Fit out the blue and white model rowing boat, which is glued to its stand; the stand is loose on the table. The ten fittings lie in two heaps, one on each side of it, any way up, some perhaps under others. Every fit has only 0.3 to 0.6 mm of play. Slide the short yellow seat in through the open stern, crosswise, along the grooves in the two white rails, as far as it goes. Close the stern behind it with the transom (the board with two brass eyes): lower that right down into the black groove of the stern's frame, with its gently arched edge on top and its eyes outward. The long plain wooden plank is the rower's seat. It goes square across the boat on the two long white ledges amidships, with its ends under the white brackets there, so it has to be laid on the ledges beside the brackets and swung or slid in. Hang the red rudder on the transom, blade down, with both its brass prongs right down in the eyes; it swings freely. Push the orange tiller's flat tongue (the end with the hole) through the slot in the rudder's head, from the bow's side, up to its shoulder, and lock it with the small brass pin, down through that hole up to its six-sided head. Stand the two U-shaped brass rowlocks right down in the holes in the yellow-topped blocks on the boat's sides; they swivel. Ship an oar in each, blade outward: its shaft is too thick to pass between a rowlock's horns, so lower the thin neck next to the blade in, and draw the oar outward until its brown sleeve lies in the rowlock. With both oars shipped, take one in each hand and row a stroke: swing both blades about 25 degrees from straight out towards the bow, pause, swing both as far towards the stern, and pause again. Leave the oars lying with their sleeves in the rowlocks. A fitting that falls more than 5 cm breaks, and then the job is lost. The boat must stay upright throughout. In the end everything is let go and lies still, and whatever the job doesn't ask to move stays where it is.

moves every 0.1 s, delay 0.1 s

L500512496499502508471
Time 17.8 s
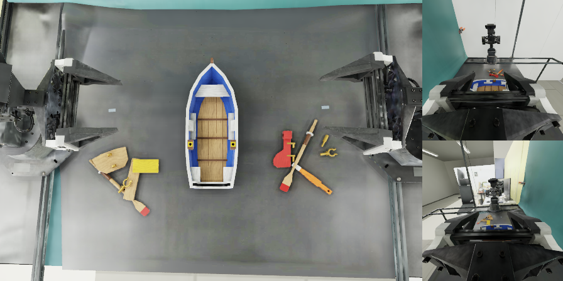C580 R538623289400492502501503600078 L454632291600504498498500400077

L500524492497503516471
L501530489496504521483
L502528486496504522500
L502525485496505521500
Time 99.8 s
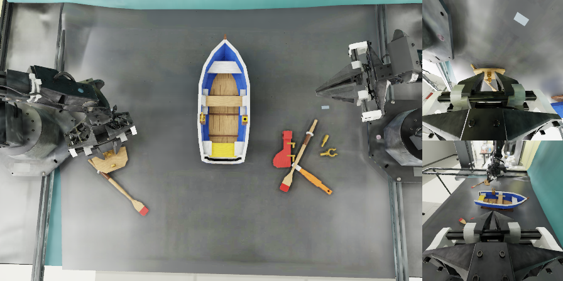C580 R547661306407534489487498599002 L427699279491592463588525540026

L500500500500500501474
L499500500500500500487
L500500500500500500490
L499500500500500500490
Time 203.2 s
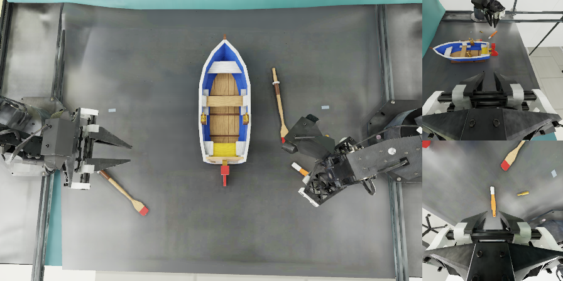C580 R554688265498600498565503576028 L451662274584554495495499400022

R506513495501496498500
R506512496501497498500
R505510498501497498500
R505508499
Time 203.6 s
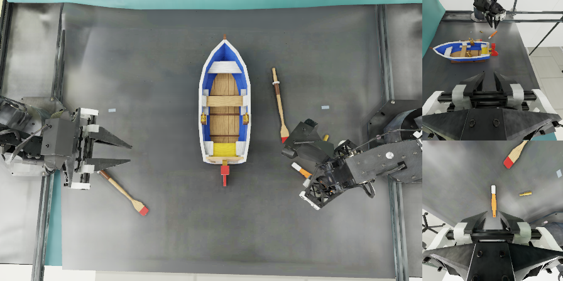C580 R554690264498600498563503577028 L451662274584554495495499400022

R504506499
R504506499
R504506499
R504505499
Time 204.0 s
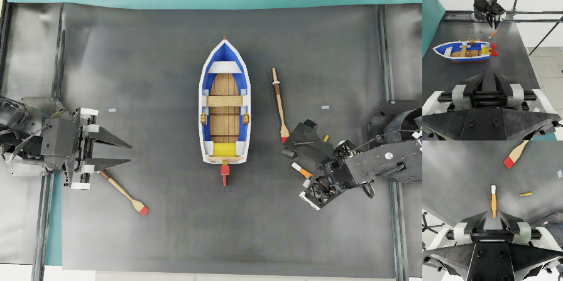C580 R554691264499600498563502578028 L451662274584554495495499400022

R504504500
R502503500
hold
hold
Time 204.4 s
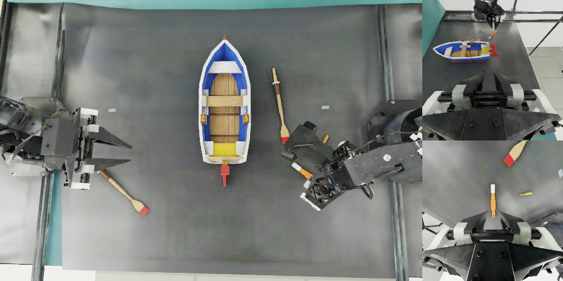C580 R555692263500600499562501578028 L451662274584554495495499400022

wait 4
R500503500
R500506500
R500507499
R500507500
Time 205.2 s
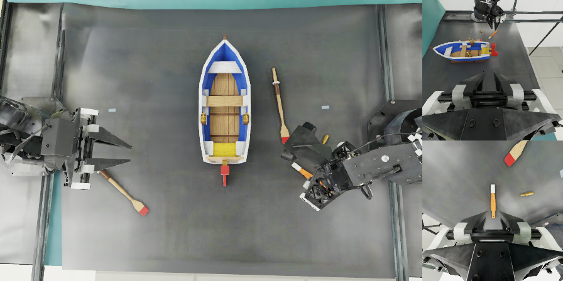C580 R555693263500600499562501579028 L451662274584554495495499400022

R500508500
R500508500
R501508500
R501508500
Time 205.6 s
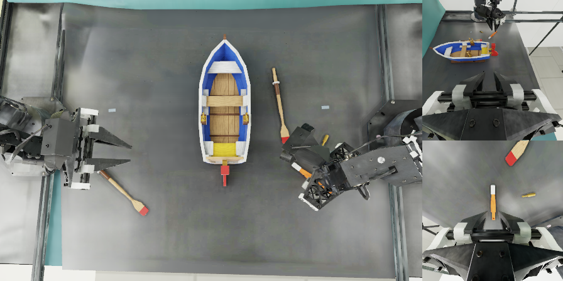C580 R555696263500600499562501579028 L451662274584554495495499400022

R500508500
R500508499
R500509500
R501508500
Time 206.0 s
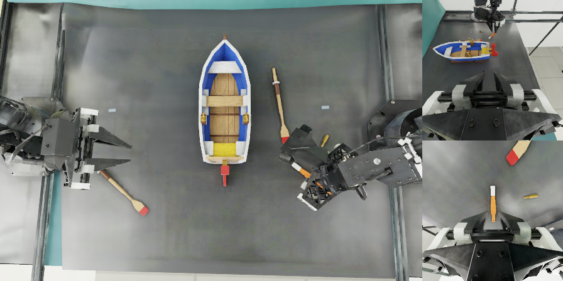C580 R555699263500600499562501579028 L451662274584554495495499400022

R501507500
R501507500
R501506500
R500506500
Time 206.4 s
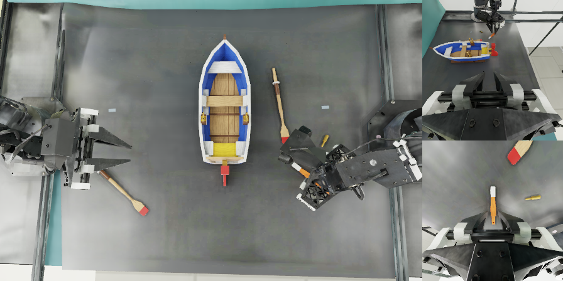C580 R555701263500600499562501579028 L451662274584554495495499400022

R500505500
R501504500
R501503500
hold
